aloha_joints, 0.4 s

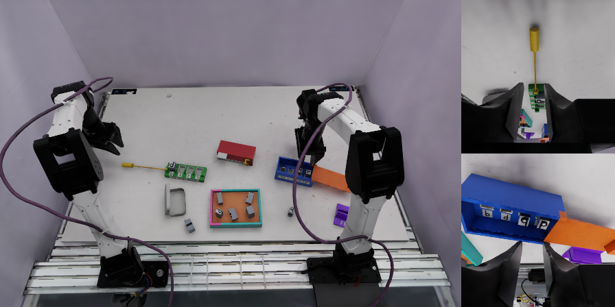R joints 11 110 88 -66 0 12, 326 -238 88, 2 -1 -100, -3 -100 1, 28. L joints 19 121 109 -78 0 -61, 382 401 116, 1 0 -100, 98 -19 1, 30. Camera -172 7 881, 56 1 -83, -2 -100 -2
[0.330, 2.108, 1.907, -1.362, 0.000, -1.056, 0.36, 0.184, 1.923, 1.529, -1.160, 0.008, 0.213, 0.33]

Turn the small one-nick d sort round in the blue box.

[0.330, 2.108, 1.907, -1.362, 0.000, -1.056, 0.36, 0.110, 1.848, 1.409, -1.127, -0.017, 1.253, 0.33]
